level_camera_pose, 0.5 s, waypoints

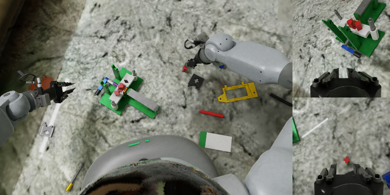R 197 1123 437, -20 96 18, 79 5 61, 40. L -316 1095 322, 45 76 47, 13 47 -87, 19. Camera 1261, 0 97 24, 100 0 0
R549781359480596518579505561040 L421774331545576547513547413019

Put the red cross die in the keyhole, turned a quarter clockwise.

R549800362488597523587500549040 L421774331545576547513547413018
